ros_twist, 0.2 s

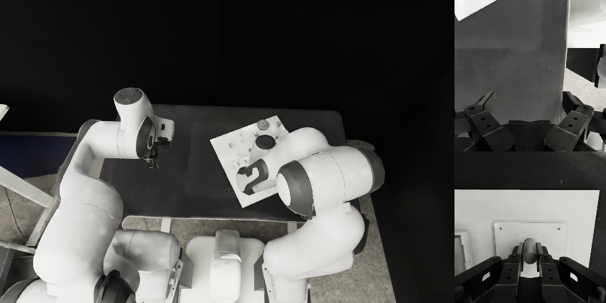R 358 -138 54, 0 0 -100, -43 90 0, 15. L 329 243 318, 1 0 -100, -100 0 -1, 85. Camera -122 -15 1177, 48 1 -88, 3 -100 1

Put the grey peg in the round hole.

right_twist: {linear: {x: 0.003, y: -0.001, z: -0.012}, angular: {x: 0.00, y: 0.00, z: 0.00}}
right_gripper: {position: 0.000}
left_twist: {linear: {x: 0.000, y: 0.000, z: 0.000}, angular: {x: 0.00, y: 0.00, z: 0.00}}
left_gripper: {position: 0.085}
